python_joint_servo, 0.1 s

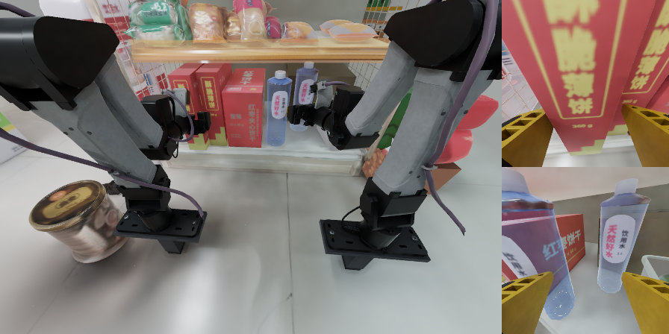R joints 12 97 23 69 -15 1, 394 -123 150, 89 46 -8, 45 -89 -4, 93. L joints 5 78 6 64 8 0, 335 255 140, 99 -6 -13, -6 -100 1, 86. Camera -233 -7 422, 74 9 -66, 10 -100 -2
right.servo_j([0.202, 1.700, 0.403, 1.209, -0.270, 0.009])
right.gripper.move(0.093)
left.servo_j([0.080, 1.359, 0.102, 1.119, 0.145, 0.001])
left.gripper.move(0.086)

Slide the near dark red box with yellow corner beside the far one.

right.servo_j([0.219, 1.640, 0.394, 1.211, -0.225, -0.007])
right.gripper.move(0.094)
left.servo_j([0.084, 1.155, 0.083, 0.907, 0.098, 0.003])
left.gripper.move(0.087)
